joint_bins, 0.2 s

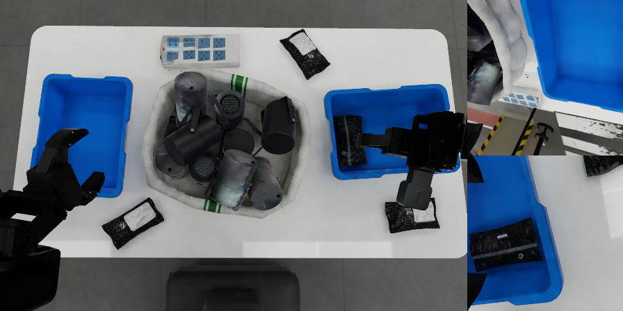R joints -44 -50 44 -74 66 -64 51, 459 -344 107, 16 3 -99, 15 99 6, 94. L joints 22 40 5 -135 140 -20 54, 424 279 224, 68 -26 -68, 72 9 68, 94. Camera 300 8 874, 17 -1 -99, 1 -100 1

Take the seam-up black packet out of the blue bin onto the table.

105 143 143 148 176 106 76 254 128 128 128 128 128 127 128 254
